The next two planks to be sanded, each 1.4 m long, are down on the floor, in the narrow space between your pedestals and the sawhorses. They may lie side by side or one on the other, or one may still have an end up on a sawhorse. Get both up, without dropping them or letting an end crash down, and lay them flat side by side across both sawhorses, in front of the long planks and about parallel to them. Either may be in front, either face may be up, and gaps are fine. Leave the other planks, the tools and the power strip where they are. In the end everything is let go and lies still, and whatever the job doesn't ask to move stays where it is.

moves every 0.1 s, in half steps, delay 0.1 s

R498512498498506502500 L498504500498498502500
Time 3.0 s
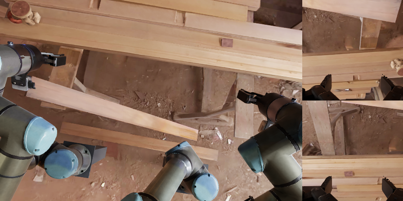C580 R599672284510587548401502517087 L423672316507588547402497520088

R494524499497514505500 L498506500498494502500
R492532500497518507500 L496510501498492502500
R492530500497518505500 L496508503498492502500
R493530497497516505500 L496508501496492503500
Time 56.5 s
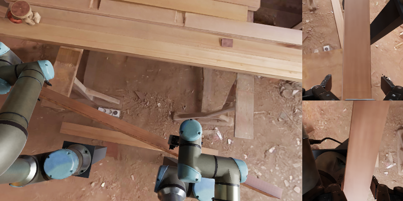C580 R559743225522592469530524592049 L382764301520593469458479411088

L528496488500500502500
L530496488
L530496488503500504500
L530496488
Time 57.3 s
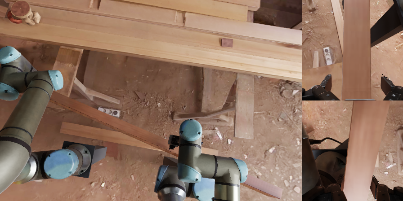C580 R559743225522592469530524592049 L392763297517594470459479411088

L530496488503502504500
L528496488
L530496488503500504500
L530496490503500504500
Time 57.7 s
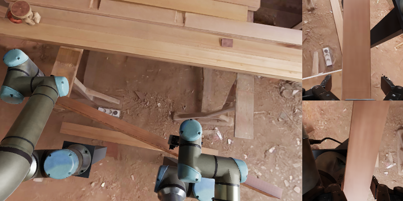C580 R559743225522592469530524592049 L397763295515594471459479411088

L521498494
L519498492
L520498490500500502500
L530496488
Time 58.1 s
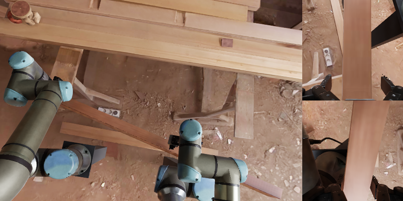C580 R559743225522592469530524592049 L401762293514595472459479411088

L530496488503502504500
L530496488
L530496488
L529496490500500502500
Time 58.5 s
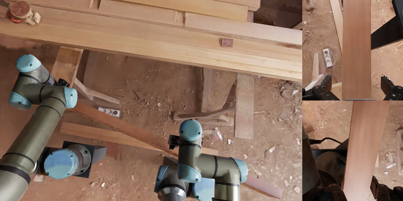C580 R559743225522592469530524592049 L407762290512595472458479411088

L521496492
L521496492
L522496489502500502500
L530496488
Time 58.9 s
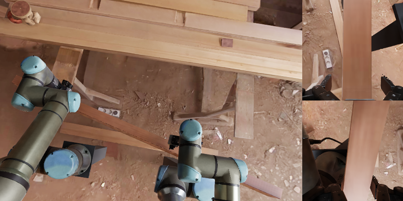C580 R559743225522592469530524592049 L410762289511596472459479411088

L530496488503500504500
L530496488
L530496488501502504500
L528498486
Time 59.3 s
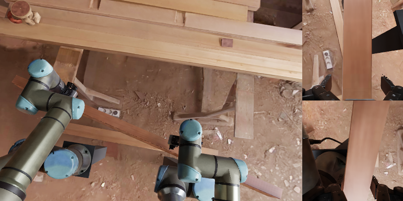C580 R559743225522592469530524592049 L416761286509596474459479411088

L521498492
L520498490
L525496491502500502500
L530496486
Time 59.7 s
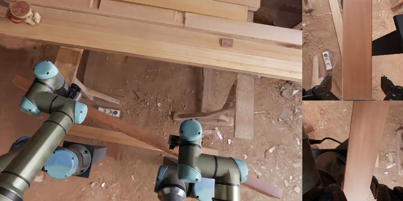C580 R559743225522592469530524592049 L421761284508596474458479411088

L528496488503500504500
L528496488
L530496488
L530498488500500502500
